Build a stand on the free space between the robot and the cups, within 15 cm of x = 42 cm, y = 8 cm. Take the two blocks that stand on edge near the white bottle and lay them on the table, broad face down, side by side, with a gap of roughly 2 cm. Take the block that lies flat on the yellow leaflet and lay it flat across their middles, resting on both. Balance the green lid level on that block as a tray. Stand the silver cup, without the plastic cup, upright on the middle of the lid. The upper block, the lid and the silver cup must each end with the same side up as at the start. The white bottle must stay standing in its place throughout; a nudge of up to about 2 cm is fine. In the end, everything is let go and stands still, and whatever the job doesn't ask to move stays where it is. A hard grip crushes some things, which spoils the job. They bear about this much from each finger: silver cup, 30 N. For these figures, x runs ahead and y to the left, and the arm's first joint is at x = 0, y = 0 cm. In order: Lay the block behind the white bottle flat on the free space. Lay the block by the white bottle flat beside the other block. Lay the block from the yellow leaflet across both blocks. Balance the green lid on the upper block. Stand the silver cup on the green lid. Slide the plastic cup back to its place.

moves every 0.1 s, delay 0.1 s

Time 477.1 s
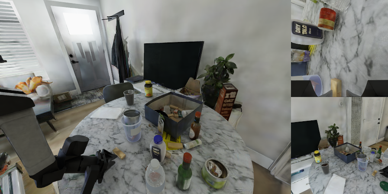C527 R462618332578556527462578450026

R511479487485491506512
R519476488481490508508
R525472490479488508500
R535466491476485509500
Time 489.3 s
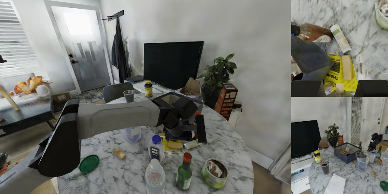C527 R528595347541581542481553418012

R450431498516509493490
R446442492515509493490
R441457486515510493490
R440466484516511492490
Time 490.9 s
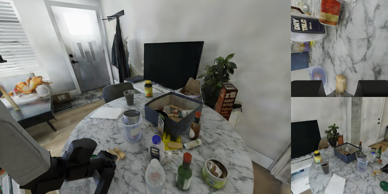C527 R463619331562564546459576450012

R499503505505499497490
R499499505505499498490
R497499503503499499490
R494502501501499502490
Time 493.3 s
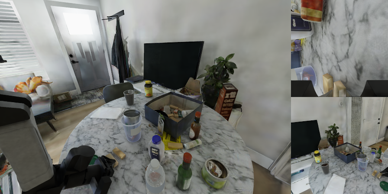C527 R458623328560566545457575449025

R491490491500498500500
R490488488498498501500
R496483489497499501500
R501483489495499500500
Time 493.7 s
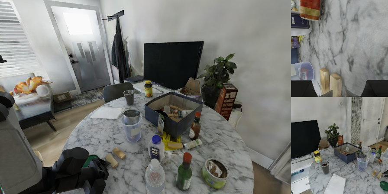C527 R454620325558567546457573447025

R506484489490498501522
R509485488486497502522
R521479490482495500512
R530474491478494499500
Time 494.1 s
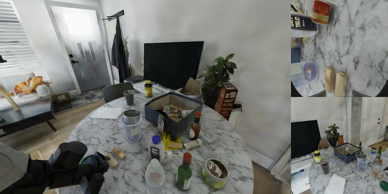C527 R457612323557571542460568439048

R542468492473491498500
R551464491469490497500
R560462492468489496500
R563466493467488496500
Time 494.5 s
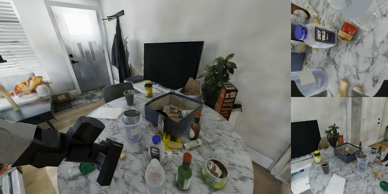C527 R475595325560574531471556422046

R563476493469487498500
R563480493471486499500
R568489496475485499500
R573496501478484498500
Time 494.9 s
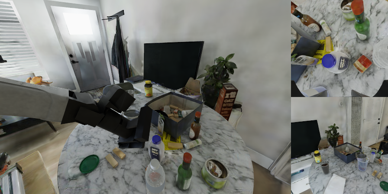C527 R498584328560577521485536408046

R573512510482483499500
R569523517486483500500
R566540527490485497500
R564550535493487495500
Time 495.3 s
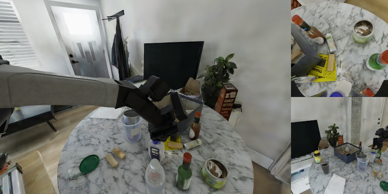C527 R522587334559578519501522403046

R555545534496491492500
R548533531500494491500
R527527524500495495500
R515525520501496498500
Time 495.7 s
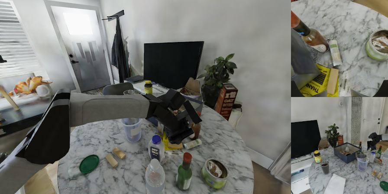C527 R536602342561577520509518402046

R507519513
R503518507
R504513504
R507509504
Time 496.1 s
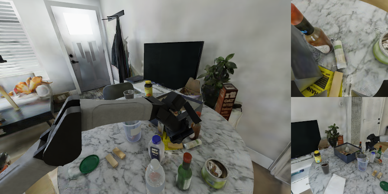C527 R536605344559578521511518402046

R507507504
R508507504
R506508503
R506505503
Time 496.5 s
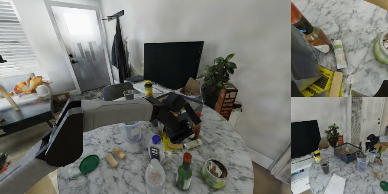C527 R536607345559578521511518402046

R505500502
R505495502501500497500
R505494502
R503495501
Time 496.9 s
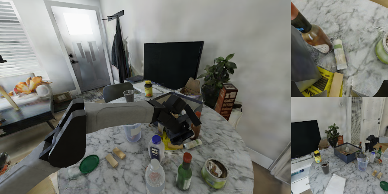C527 R537608345560577522512519402046

R501497500
R500497499
R499498499
R499498499
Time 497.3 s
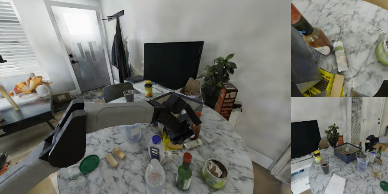C527 R538607345561576522512519403046

R499498499
R499498499
R499498499
R499498499
R499498499
R499498499
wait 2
R499498499
R499497500
R500496500
R501495501
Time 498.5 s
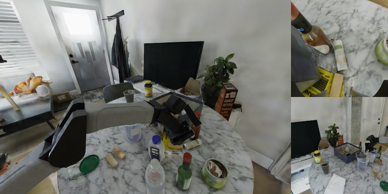C527 R537608345560577522512518402046

R501495500
R505506503500506497500
R509518505499511495500
R516525507499514492500
R520533508499514492500
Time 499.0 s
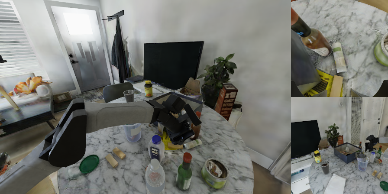C527 R539607346565574518507518402046

R517541511500509494500
R512545510500504496500
R500549504498501502500
R494549502496499505500
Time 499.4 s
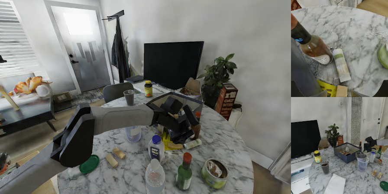C527 R543612349570569515504518402046

R493544501496499505500
R493538501497499505500
R494531500497500504500
R495527500498500504500
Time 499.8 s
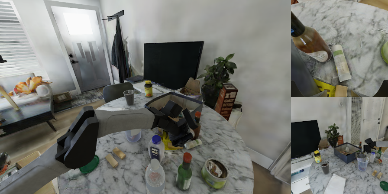C527 R543616349569571515504517401046

R495527500498500504500
R495527500498500504500
R493527499497500504500
R493522498497500504500
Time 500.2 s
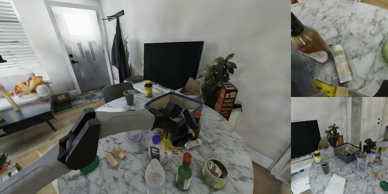C527 R543620349568572514504516401046

R496511499
hold
R503494500
R502497500
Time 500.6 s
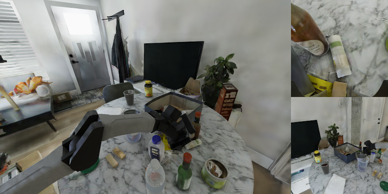C527 R541624349566574513504514401046

R502498499
R502498499
R502498499
R502498499
R501498499
R501498500
hold
R501498500
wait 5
R501498501501500499460
R501498501501500499460
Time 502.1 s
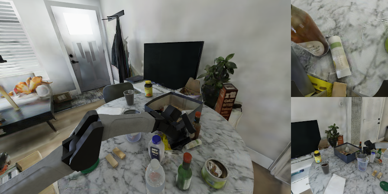C527 R541624349567573513504514401033

R500499501501500500467
R499499499500500501477
R498499499500500501477
R498498500500500501477
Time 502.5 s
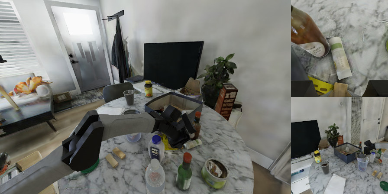C527 R542624350567573513504515401024

R498499500
R498499500
R498499500
R498499499
R498499499
R498499499
R498499500
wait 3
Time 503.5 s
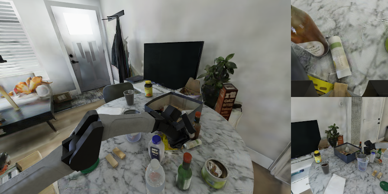C527 R541624349567573513503514401024

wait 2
R503488502502500497490
R506478504503500495490
R507473504504500494490
R509469505505500492490
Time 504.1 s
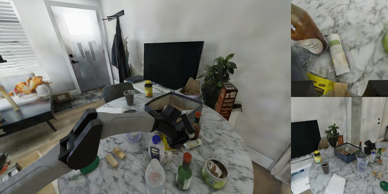C527 R540622349566574513503514401023

R507462499504499495490
R507455493504498497490
R502445490502497500490
R495438485500497502490
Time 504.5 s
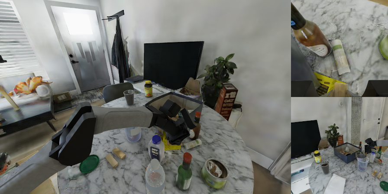C527 R539612348566574516505517402023

R484430497501493503490
R476423512503489502490
R472428518504485498490
R468437520505481494490
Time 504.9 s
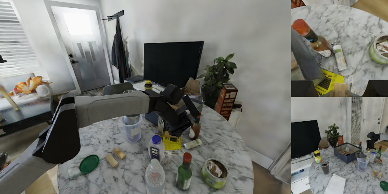C527 R535591346563575520509519402023

R455453514502477493490
R451465511501475491490
R446481507501472489490
R443490506501469488490
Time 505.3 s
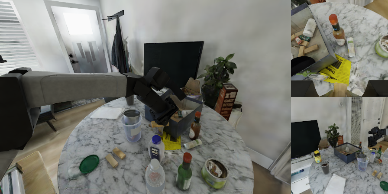C527 R514580346557575533530518407023

R440502504502468488490
R442507504502467488490
R445518504503468488490
R447526504504468488490
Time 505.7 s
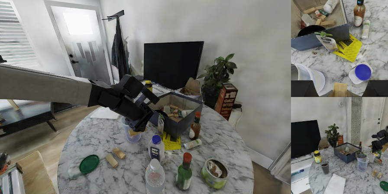C527 R489586341545576547557516420023

R451534510505469488490
R454537516505470489490
R465535522506473489490
R474533524507477490490
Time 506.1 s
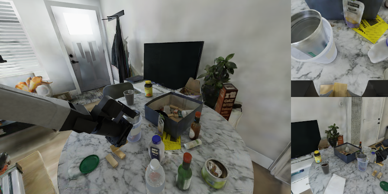C527 R467602339530576557578515439023

R490530522507485491490
R500532519505491492490
R505533514503496495490
R504531509502497497490
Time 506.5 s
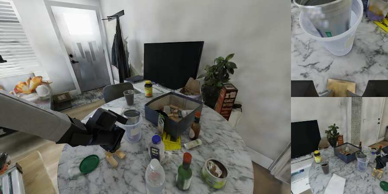C527 R462612342525574563585515449023

R505523507502498497490
R506517507502498496490
R505514506501499497490
R503513504500499498490
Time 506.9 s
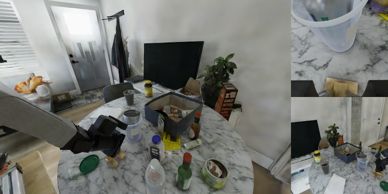C527 R461617342525574563585515449023

R503512504
R503511503
R503510504
R503510504
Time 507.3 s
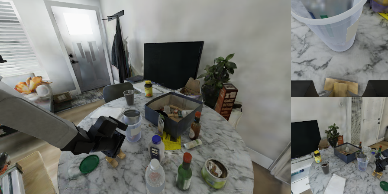C527 R461618342525574563585515449023

R503509504
R503510504
R503508503
R504503503
R505499503
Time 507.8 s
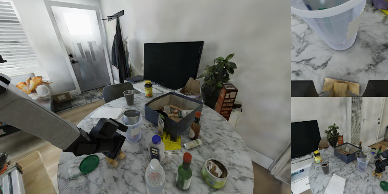C527 R461621342524574563585515450023

R503499501
R503499501
R502499501
hold
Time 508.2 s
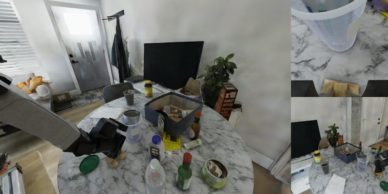C527 R462621342525574563586514450023

R502499501
hold
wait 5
R499499499500500501518
R498499498500499501518
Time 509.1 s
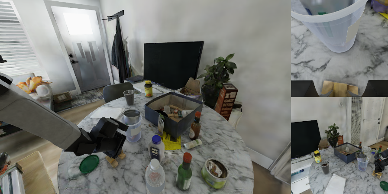C527 R462620343525573563586513450023

R498498498500499501517
R498498498
R500493498499500501500
R502488498
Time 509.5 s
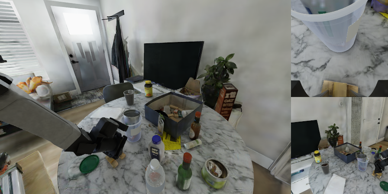C527 R462621342525574562586513450039

R501481496
R500475494499499501500
R492475487495505505500
R485478482491510508500
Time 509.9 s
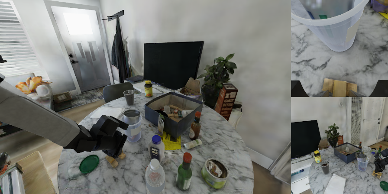C527 R462616341524576561585513450039

R477485476486514512482
R471492471482517514482
R465496469479519517492
R461497467478521517509
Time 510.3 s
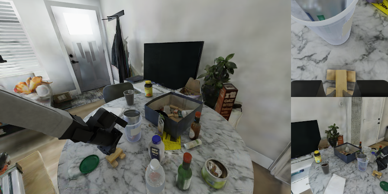C527 R456613336522586546577514438024

R455497462475525519500
R450497459472528521500
R447495460471531522500
R446495462470533523500
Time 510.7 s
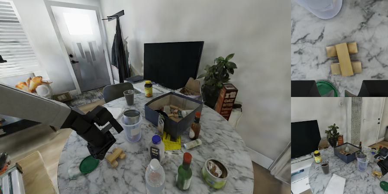C527 R444612329512597521559510420020

R458500472477524517500
R471506482484514512500
R483504488491507506500
R492501494496504503500
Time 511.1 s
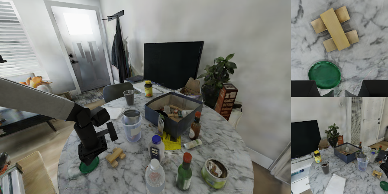C527 R434612323500600501545501411020

R497499498498503501500
R498499499
hold
hold
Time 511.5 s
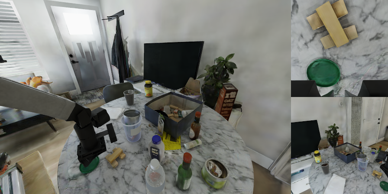C527 R433612323500600501543501410020

hold
hold
hold
hold
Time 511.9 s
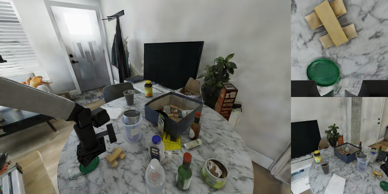C527 R433612323500600500542500409020

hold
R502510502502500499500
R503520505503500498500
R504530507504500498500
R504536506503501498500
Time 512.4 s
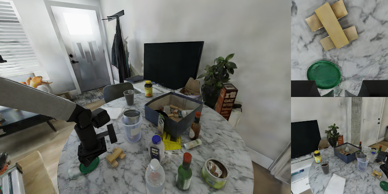C527 R434616324501600501542501409020

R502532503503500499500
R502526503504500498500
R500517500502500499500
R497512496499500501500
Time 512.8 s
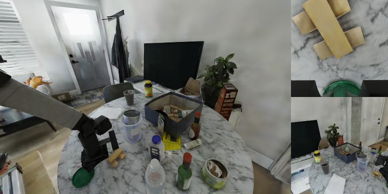C527 R434624323501600501542501409020

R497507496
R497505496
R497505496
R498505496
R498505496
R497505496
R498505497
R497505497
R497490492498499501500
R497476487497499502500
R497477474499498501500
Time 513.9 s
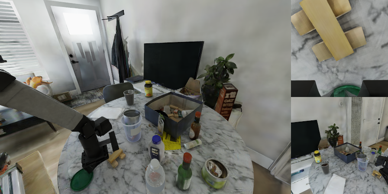C527 R433624322499600499542500409020

R500479466502496499500
R505489463505496497500
R508500465505496496500
R509511481506497495500
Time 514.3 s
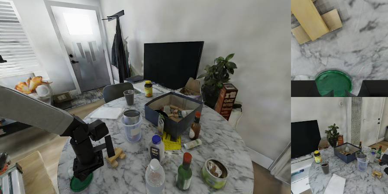C527 R432621310498600498542499409020

R511516496508499494500
R507513502505499496500
R502509500501500499500
R500505498
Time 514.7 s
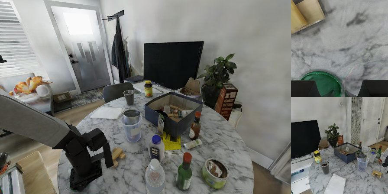C527 R432625307500600500542500409020

R499502498
hold
hold
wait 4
R500501499500500500479
